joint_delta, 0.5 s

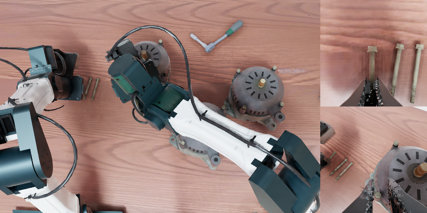R joints 54 110 86 -14 17 13, 366 150 190, 69 42 -59, 53 -85 1, 16. L joints 14 106 57 -19 9 17, 381 332 31, 41 -4 -91, -6 -100 1, 3. Camera -3 1 921, 35 8 -93, 5 -100 -7

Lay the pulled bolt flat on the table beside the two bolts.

R500500500500500500501 L491527495537498498497
